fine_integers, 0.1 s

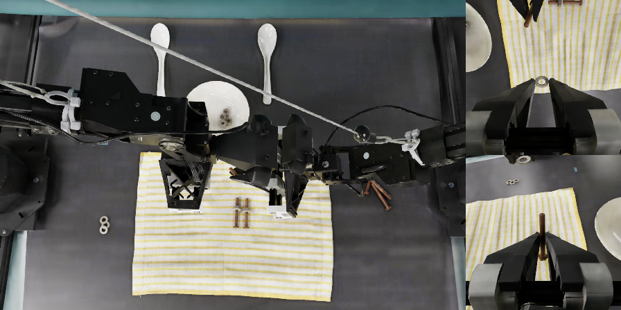R 1 3 98, 0 92 -38, 99 -4 -11, 4. L -9 74 160, -1 -2 -100, -100 2 1, 14. Camera -162 6 797, 27 1 -96, 2 -100 -1
136,296,9770,-15599,-13886,-9210,370,-889,7439,16042,21862,-22323,78,1408

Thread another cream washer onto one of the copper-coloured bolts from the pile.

83,1840,10619,-14262,-13384,-10307,0,-366,5806,17020,21852,-22078,376,0
